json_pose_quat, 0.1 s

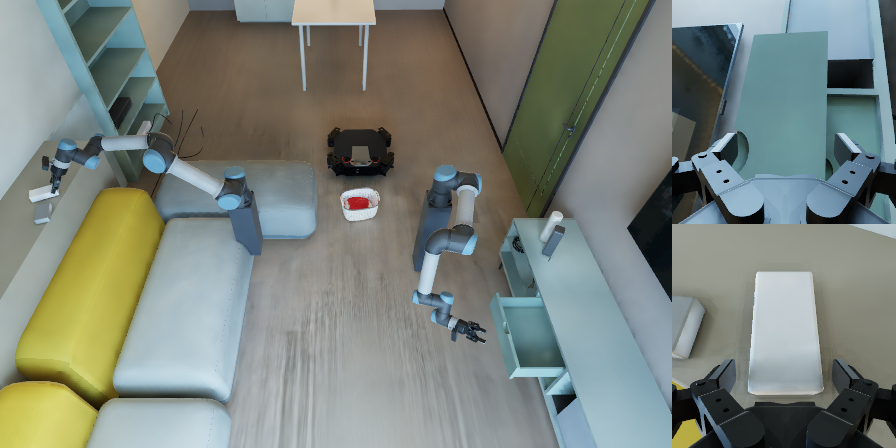R 160 -1545 734, 27 -55 -79, -90 -44 0, 85. L 762 773 195, 56 81 18, 10 15 -98, 85. Camera 1858 -15 2311, -67 0 -74, 0 100 0
{"right": {"position": [0.160, -1.545, 0.734], "rotation": [0.171, 0.803, -0.502, 0.273], "gripper": 0.085}, "left": {"position": [0.762, 0.773, 0.195], "rotation": [0.735, -0.609, 0.193, -0.229], "gripper": 0.085}}

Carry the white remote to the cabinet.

{"right": {"position": [0.164, -1.553, 0.716], "rotation": [0.170, 0.803, -0.502, 0.273]}}
